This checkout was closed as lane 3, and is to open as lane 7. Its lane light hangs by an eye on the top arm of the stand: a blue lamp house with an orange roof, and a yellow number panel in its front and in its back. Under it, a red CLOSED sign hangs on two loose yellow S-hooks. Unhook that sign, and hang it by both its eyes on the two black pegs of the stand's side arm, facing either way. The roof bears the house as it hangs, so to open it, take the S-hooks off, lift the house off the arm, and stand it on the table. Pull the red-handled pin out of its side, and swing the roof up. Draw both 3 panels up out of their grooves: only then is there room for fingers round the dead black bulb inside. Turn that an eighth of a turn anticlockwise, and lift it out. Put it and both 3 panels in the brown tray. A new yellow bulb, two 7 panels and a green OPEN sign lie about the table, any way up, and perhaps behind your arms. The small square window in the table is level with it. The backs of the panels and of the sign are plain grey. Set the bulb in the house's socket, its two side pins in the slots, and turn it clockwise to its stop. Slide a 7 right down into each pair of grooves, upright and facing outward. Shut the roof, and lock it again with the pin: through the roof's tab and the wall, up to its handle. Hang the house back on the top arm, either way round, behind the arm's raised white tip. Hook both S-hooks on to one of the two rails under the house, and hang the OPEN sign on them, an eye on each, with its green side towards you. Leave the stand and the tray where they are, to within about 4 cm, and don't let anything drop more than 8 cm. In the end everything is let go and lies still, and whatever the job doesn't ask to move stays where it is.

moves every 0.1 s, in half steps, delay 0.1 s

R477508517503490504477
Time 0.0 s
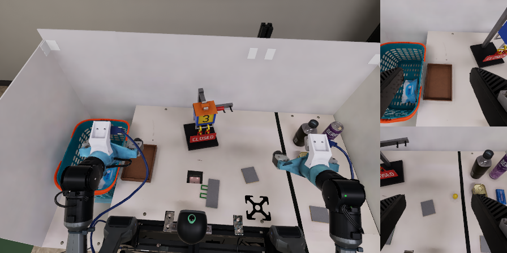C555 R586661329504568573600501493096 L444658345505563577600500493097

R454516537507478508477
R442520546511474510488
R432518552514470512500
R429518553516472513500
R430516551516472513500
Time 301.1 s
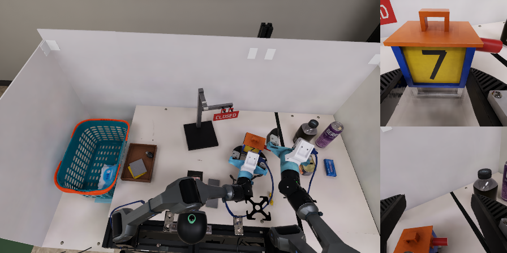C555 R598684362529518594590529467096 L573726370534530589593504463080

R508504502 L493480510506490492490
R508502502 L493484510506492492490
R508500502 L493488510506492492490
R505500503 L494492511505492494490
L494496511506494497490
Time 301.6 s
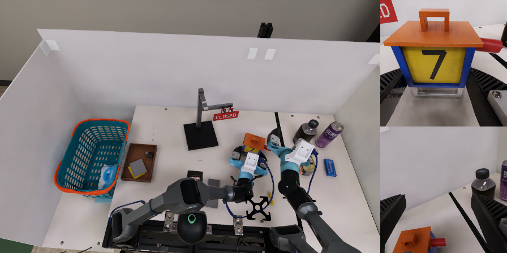C555 R599684362530518594589529466096 L573726369533529590593503465080

L493498510505494496490
L493496510505494496490
L491496509504494497490
L491496509504494497490
L491496509504494497490
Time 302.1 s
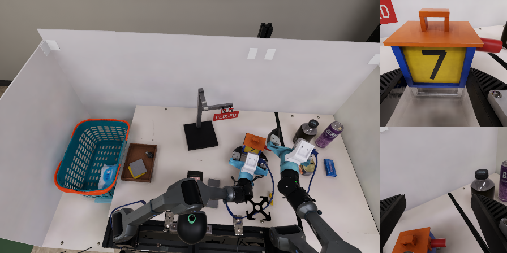C555 R599684362530518594589528465096 L573727370533527590593503465080

L491496509504494497490
L491496509501494498490
L491496509
L494496508
L495496506
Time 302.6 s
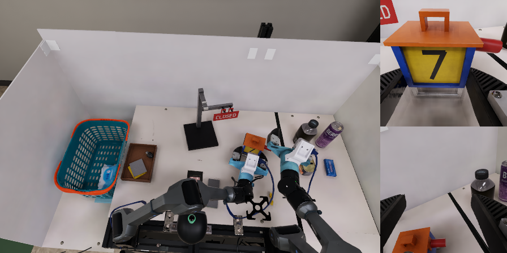C555 R599684362530518594589528465096 L573727369533526591594502465080

L495496504
L495496504
L496498503
L496498503
L496498503
L496498503
L496498503
L496498503
hold
L499498502500500500518
L499498502500500500518
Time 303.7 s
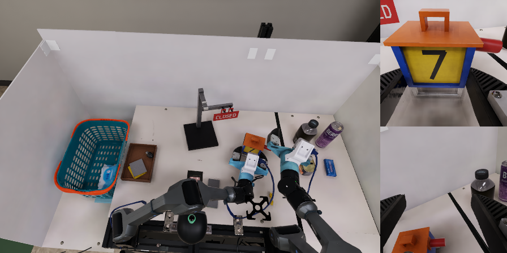C555 R599684362530518594589528465096 L573727370532526591594502466081

L499498502500500500515
L505492498
L509486496
L509486496
L506488497
L506488497
L506490497
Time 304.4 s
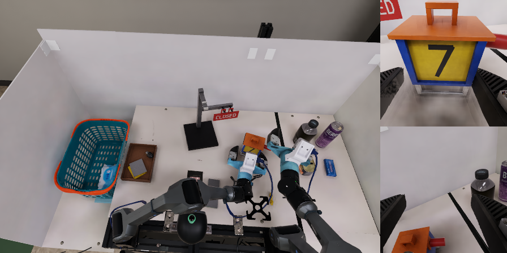C555 R599684362530518594589528465096 L572728371530528591595503468096

L504492497
L504492497
L504494497
L504496497
L502496496
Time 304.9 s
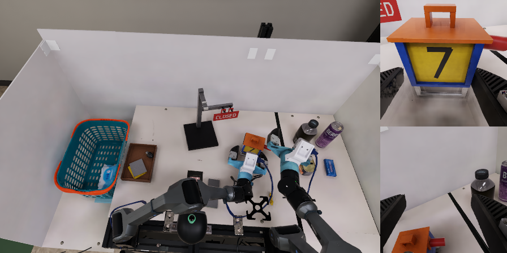C555 R599684362530518594589528465096 L572728371531527591594503467096

L501496498
hold
hold
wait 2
L495498484
L488494467
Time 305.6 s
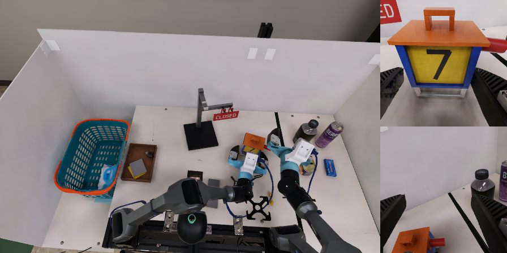C555 R599684362530518594589528465096 L572727370531527591594503467096

L484490453
L480488449
L473478456500500500500
L464468465497504501500
L451454481494510503500
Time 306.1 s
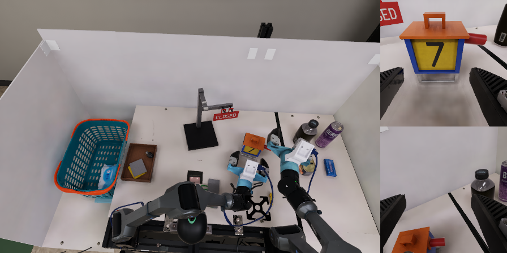C555 R599684362530518594589528465096 L570724361534527590593504464096

L444442491492516507500
L444440495491522509500
L437448494490526511500
L430458490492526511500
L431468486492524511500
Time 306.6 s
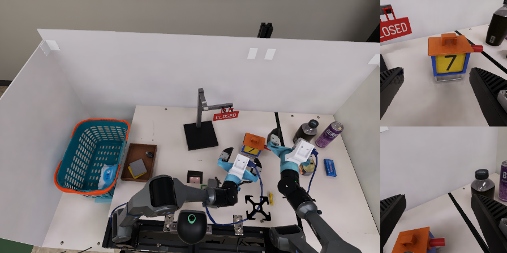C555 R599684362530518594589528465096 L558710357545534583587504451096

L430466495492522507500
L432460505490520502500
L445466510492516498500
L449462520494512495500
L449460528493510492500
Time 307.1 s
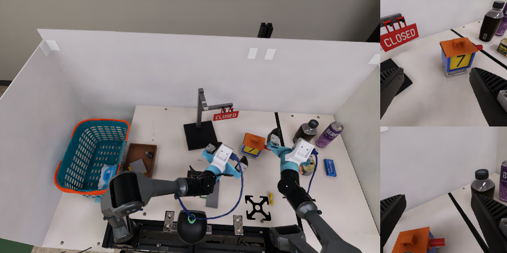C555 R599684362530518594589528465096 L545701356555539574579502439096

L451460529491508491500
R476516503496498503500 L447460531491506491500
R452534506494496508500 L445460532493504492500
R435550507490494511500 L443460531493502492500
R452544502491496509500 L456474524494502495500
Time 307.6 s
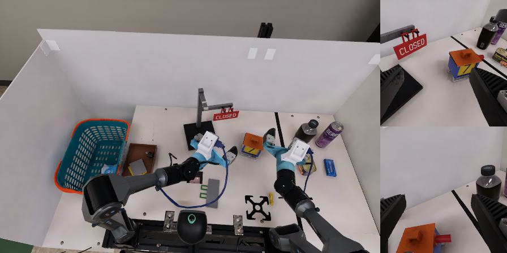C555 R594686363528520594590530467096 L534690362562537569576494435096

R456550493487498507500 L451478520495500497500
R452560484485498503500 L441480518494500499500
R445568480481500501500 L431478520494500499500
R460558481484500501500 L444484516494498499500
R465556472483502498500 L440488511493496501500
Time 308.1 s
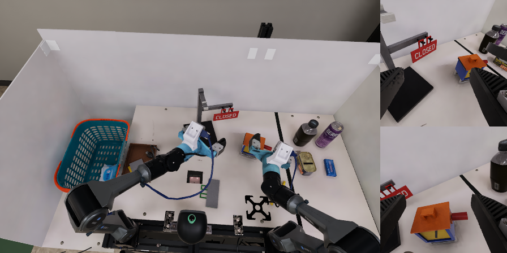C555 R581696363523528593590531468096 L523683366563537568575490435096

R463560463481502492500 L432492509494496503500
R459568454479502489500 L423492509493494505500
R473558461481502490500 L439496509494496503500
R482556466482502486500 L436500502495494506500
R482556470483502480500 L426504499494492508500
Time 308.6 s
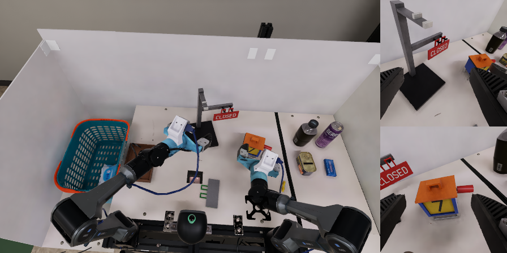C555 R572706356524537590591524466096 L510679368561540569578490438096

R478562468482502475500 L416504496489490508500
R488544476487502482500 L439506500492492507500
R495548502491502486500 L439510495492490507500
R495556527493502487500 L433512494492488507500
R493564539493500487500 L423514491489486508500
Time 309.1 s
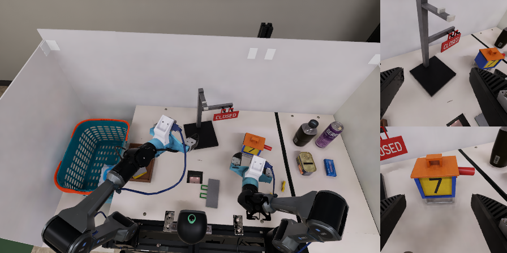C555 R569716353530541586593507465096 L496679367555545571581492442096

R493550535493500492500 L437512494491488509500
R496530520496498495500 L447512493490488506500
R499516506 L452514493493488505500
R502508501 L456512493493490505500
R504506497 L463512494494490503500
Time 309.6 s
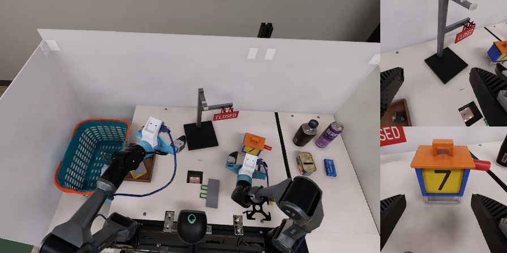C555 R567723359531541586594500466096 L484680365546551573586495449096

R504506497 L469510495494492503500
R504506497 L472510497495492502500
R504506497 L477508497495494502500
R504506497 L479508498495494502500
R503504499 L480508499495494502500
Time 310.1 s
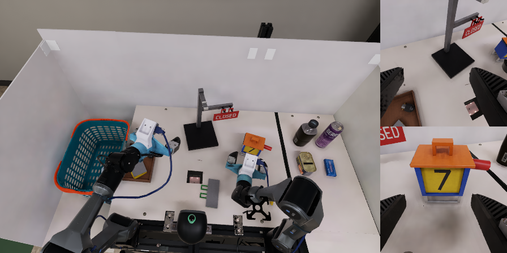C555 R567723359531542585594500465096 L478681364542554573588497452096

R503504499 L480508499496494500500
R501502498 L487506500496496500500
L491504500
L497504501
hold
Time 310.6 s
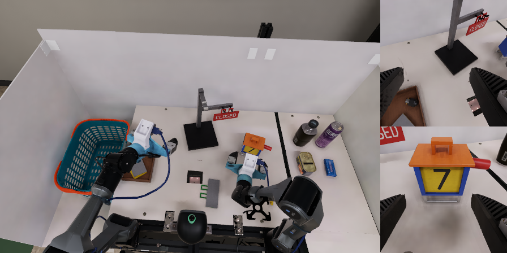C555 R567723359531542585594501465096 L475682363539556573589497454096

hold
hold
hold
hold
hold
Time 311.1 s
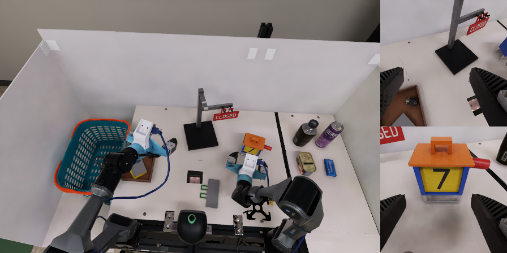C555 R568723359531542585594501465096 L475682363539556573589497455096

R510510516507502499500
R518516530513504498500
R519512533515504497500
R518504534513504498500
R515500533510502498500
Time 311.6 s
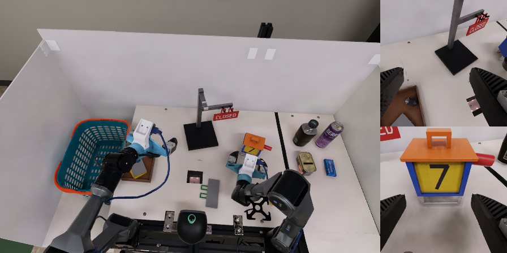C555 R569727362533539586593501464096 L475681363539556573589496455096

R513498532507502499500
R507494529507500499500
R507492526507500499500
R507492526507500499500
R508494524506502501500
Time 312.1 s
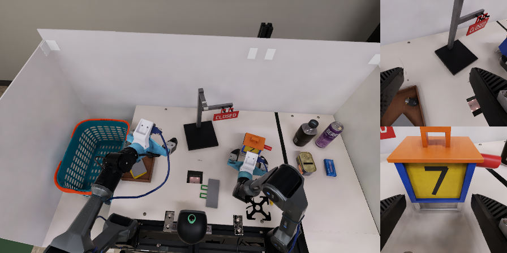C555 R572730366533538586593500464096 L475682364539556573589496455096

R508492524506502501500
R505492521
R501490514
R501490512
R500490509504500500460
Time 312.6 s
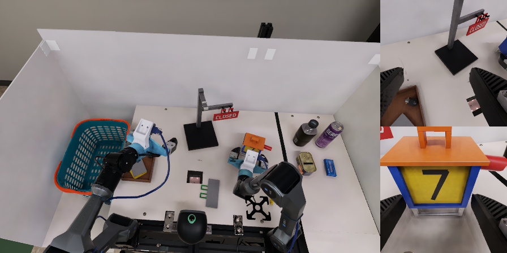C555 R573730368534537586593500464096 L475682364539556573589496455096

R500490509504500500460
R501490507504502500460
R501490507504502500460
R502490505504500500460
R502490505504502500460
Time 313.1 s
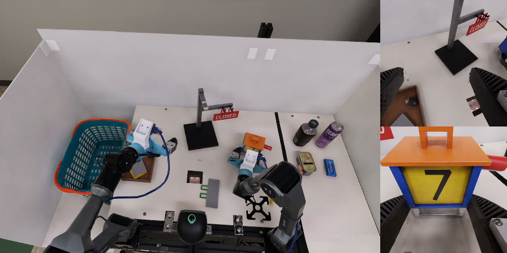C555 R572730369533537587593501464080 L475682364539556573589496455096

R501492503
R501492503
R501492503
R502492501
R502492501
R502494501
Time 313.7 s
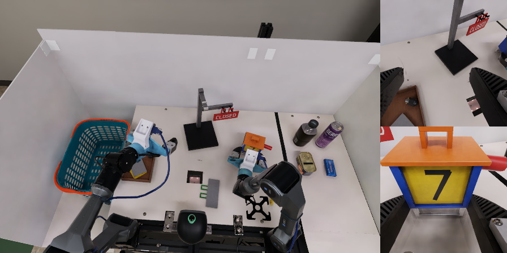C555 R573730369534536587593501463080 L475682364539556573589496455096

hold
hold
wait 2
R500488500498498499490
R501476498497498496490
R505464496493498487490
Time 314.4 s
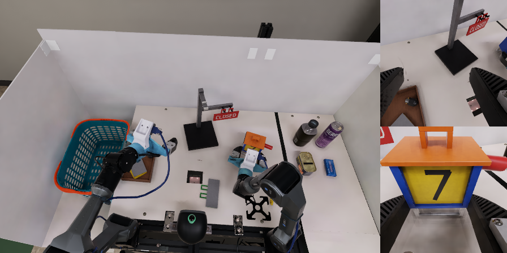C555 R573728370534535587593501463080 L475682364539556573589496455096

R511458492486498479490
R495456488481486485490
R475456487476472494490
R455456483477460501490
R447456477478452502490
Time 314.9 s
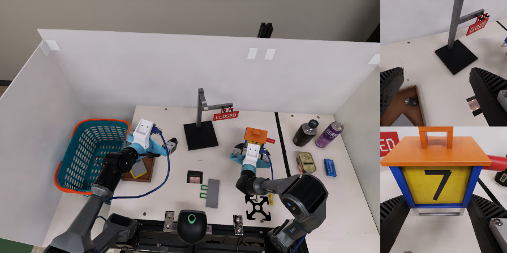C555 R572717368530539587595492471080 L475682364539556573589496455096

R443454470486448501490
R441452467490446502490
R438448463496446498490
R436442459502444496490
R426444468505446494490
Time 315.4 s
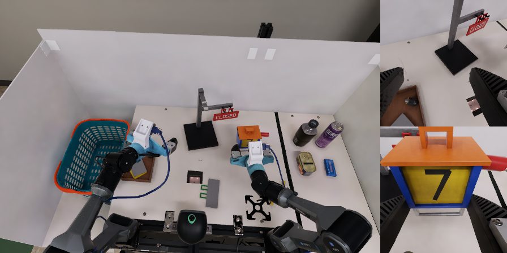C555 R562705363500544590600494503080 L475682364539556573589496455096

R418448480508450493490
R408456494506458492490
R401456507507464495490
R409462511506470497490
R407478514503476499490
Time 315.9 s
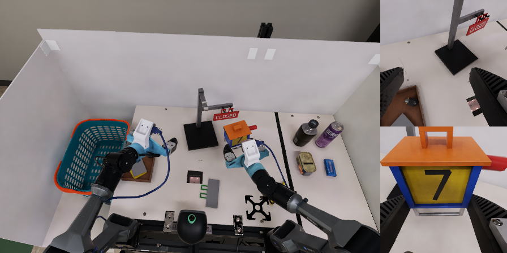C555 R549694362479539590596490527080 L475682364539556573589496455096

R403488517501478498490
R398490518503480499490
R423490514503484499490
R437488521503488504490
R444488525502490505490
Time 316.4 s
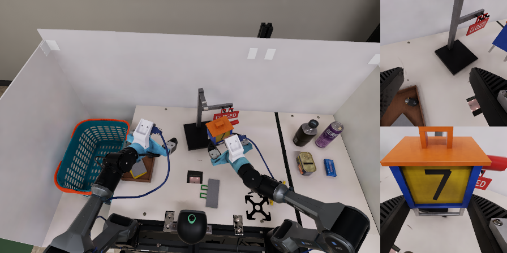C555 R533693365470538587592489537080 L475682364539556573589496455096

R446488526500490509490
R456490520499490506490
R464494517496490507490
R471496516496492507490
R477496517496492507490
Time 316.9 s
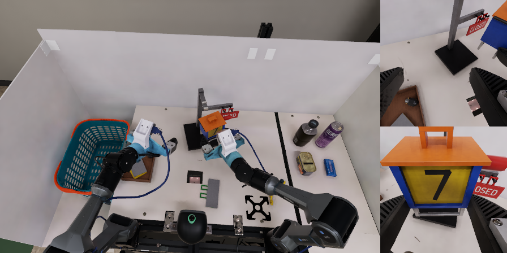C555 R526691370466537587592493539080 L475682364539556573589496455096

R481496515496494507490
R483496516495494504490
R483498516495494504490
R484498514495494504490
R485498508498494504490
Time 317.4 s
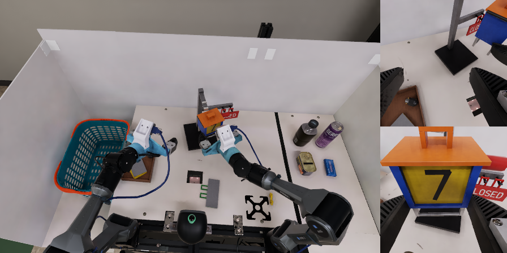C555 R524691374464537586592498539080 L475682364539556573589496455096

R486498504499494502490
R488498501498494499490
R491496500498494499490
R491496500498494499490
R494498499
